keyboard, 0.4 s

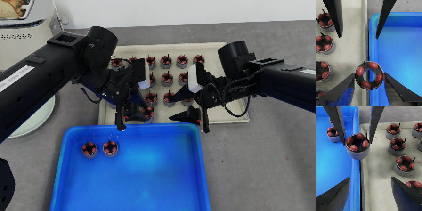R 37 536 378, -84 55 2, 3 1 100, 50. L -35 524 361, 59 81 1, 5 -2 -100, 35. Camera 604, 0 81 59, 100 0 0

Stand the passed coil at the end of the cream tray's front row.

R> a6 r1 s7 q3 L> d3 r1 w5 x15
